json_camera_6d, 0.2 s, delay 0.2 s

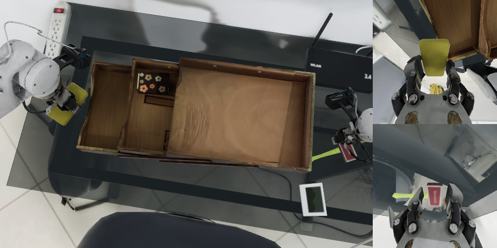R 463 41 1076, -2 19 98, 95 -29 8, 56. L -314 -54 957, 0 23 97, 84 53 -13, 55. Camera 1068, 0 -24 -97
{"right": {"position": [0.463, 0.041, 1.076], "rotation": [-0.304, -0.936, 0.179, 0.952, -0.294, 0.080], "gripper": 0.056}, "left": {"position": [-0.314, -0.054, 0.957], "rotation": [0.548, -0.813, 0.194, 0.836, 0.533, -0.130], "gripper": 0.055}}

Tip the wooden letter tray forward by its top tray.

{"right": {"position": [0.447, 0.034, 1.013], "rotation": [-0.479, -0.874, 0.081, 0.872, -0.463, 0.156], "gripper": 0.040}, "left": {"position": [-0.313, -0.054, 0.957], "rotation": [0.548, -0.814, 0.195, 0.837, 0.532, -0.129], "gripper": 0.014}}
